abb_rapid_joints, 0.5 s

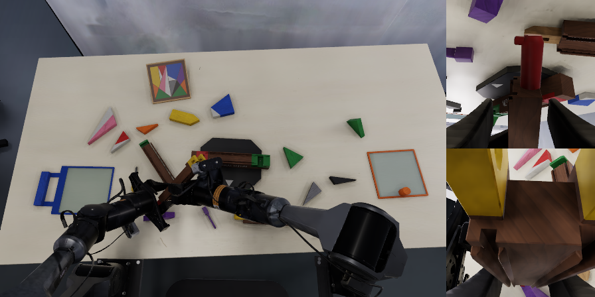R joints 61 104 -48 -18 -23 68, 216 123 130, 34 80 -50, 39 -60 -70, 34. L joints -2 70 -12 -85 36 -57, 202 153 100, 38 -59 -71, 85 53 0, 42. Camera 7 6 907, 37 0 -93, -3 -100 -1
T_ROB_R: MoveAbsJ [60.7,104.1,-48.3,-18.1,-22.8,67.8], vmax, fine, tool0;
T_ROB_R: g_MoveTo 34.0;
T_ROB_L: MoveAbsJ [-1.7,70.2,-12.5,-84.6,35.9,-56.5], vmax, fine, tool0;
T_ROB_L: g_MoveTo 41.9;

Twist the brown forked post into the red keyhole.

T_ROB_R: MoveAbsJ [60.5,104.0,-48.3,-18.3,-22.2,67.9], vmax, fine, tool0;
T_ROB_R: g_MoveTo 0.0;
T_ROB_L: MoveAbsJ [6.0,62.3,-13.7,-69.8,42.4,-65.0], vmax, fine, tool0;
T_ROB_L: g_MoveTo 42.5;
